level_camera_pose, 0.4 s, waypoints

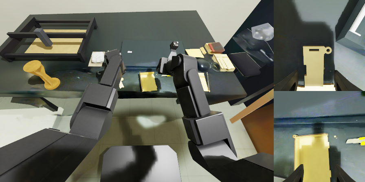R 124 423 385, -28 79 55, 95 30 6, 40. L -119 529 430, -5 99 15, 91 -2 41, 47. Base. Camera 546, 0 86 52, 100 0 0
R531606346472579555595530506040 L470632358495599515591498541047 B500500500

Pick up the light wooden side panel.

R532606346472579555595530505040 L469633357493599515591500541013
